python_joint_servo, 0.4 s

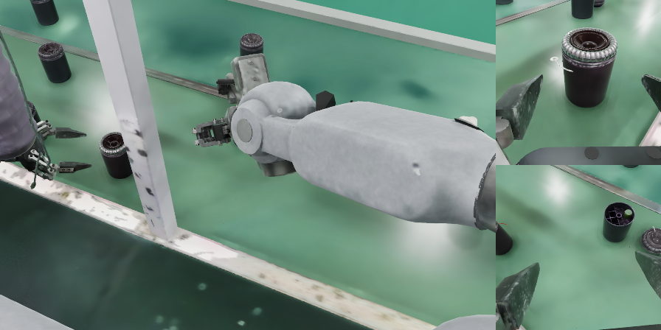R joints -128 -53 90 109 120 -19 25, 551 40 199, 53 48 -70, 67 -74 0, 87. L joints 145 9 -72 -89 -76 -29 33, 484 332 81, 63 -69 -35, -74 -67 0, 88. Camera 21 -227 790, 60 26 -76, 40 -92 0
right.servo_j([-2.242, -0.930, 1.568, 1.903, 2.090, -0.336, 0.442])
right.gripper.move(0.087)
left.servo_j([2.538, 0.154, -1.259, -1.553, -1.332, -0.511, 0.576])
left.gripper.move(0.088)

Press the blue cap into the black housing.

right.gripper.move(0.088)
left.servo_j([2.521, 0.130, -1.265, -1.561, -1.323, -0.498, 0.593])
